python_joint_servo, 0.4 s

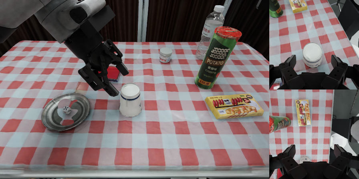R joints -1 -39 1 -154 -1 112 44, 321 -253 303, -5 -2 -100, -100 -2 5, 85. L joints 4 8 -24 -145 -58 138 90, 377 7 110, -18 -58 -79, -96 28 2, 78. Camera 90 -23 377, 69 -2 -72, -2 -100 2
right.servo_j([-0.012, -0.689, 0.011, -2.693, -0.010, 1.953, 0.765])
right.gripper.move(0.085)
left.servo_j([0.068, 0.142, -0.418, -2.534, -1.004, 2.412, 1.571])
left.gripper.move(0.078)

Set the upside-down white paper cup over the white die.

left.servo_j([0.072, 0.149, -0.425, -2.525, -1.054, 2.389, 1.622])
